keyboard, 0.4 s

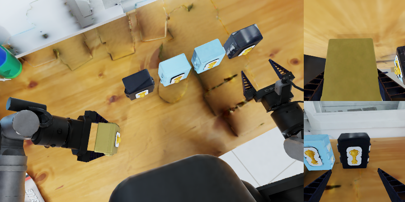R 351 940 287, -39 17 91, 92 0 39, 103. L -144 945 49, 70 71 -8, 12 0 99, 89. Camera 1016, 0 98 18, 100 0 0

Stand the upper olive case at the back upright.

L> d1 f8 x21
